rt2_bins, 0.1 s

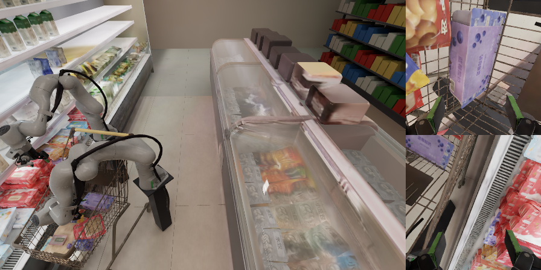R 494 -119 410, -12 -9 -99, 91 -41 -7, 87. L 415 152 97, -67 -29 -68, -49 -52 70, 88. Camera 408 1348 1426, -57 -54 -62, -69 72 0

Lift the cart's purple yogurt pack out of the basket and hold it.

0 122 134 119 130 122 111 0 128 128 128 128 128 128 0
